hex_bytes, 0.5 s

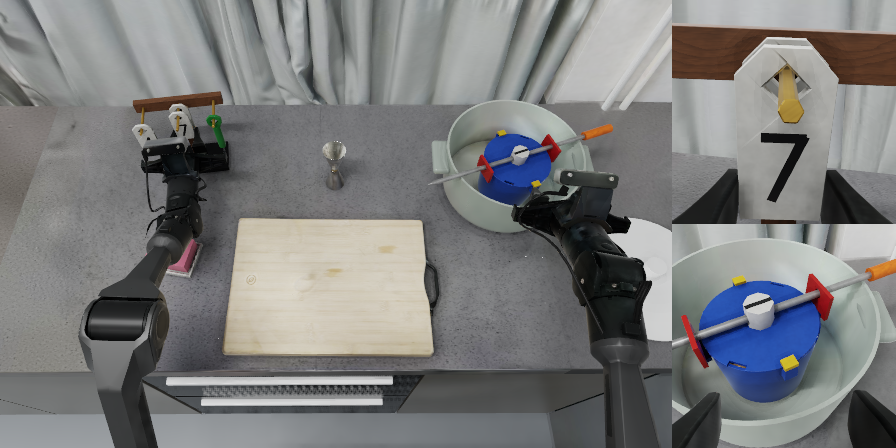R 345 650 407, 11 53 84, 99 0 -13, 62. L -312 760 628, -13 8 99, 99 0 13, 36. Camera 870, -1 87 48, 100 1 0

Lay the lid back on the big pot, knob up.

45AE2C85B4EA65BA6661B81E80C743800800800B14
